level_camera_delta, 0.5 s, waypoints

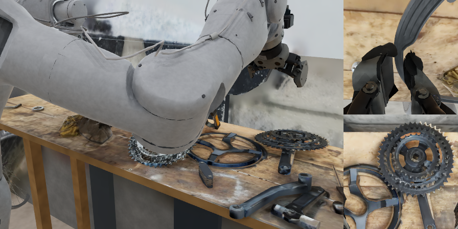R 262 171 780, 43 71 56, 82 -4 -57, 120. L -354 269 1166, 0 100 -1, 88 0 -48, 7. Camera 360, 0 32 95, 100 0 0

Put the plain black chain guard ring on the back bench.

R533557516485507509500 L581514485500508500493
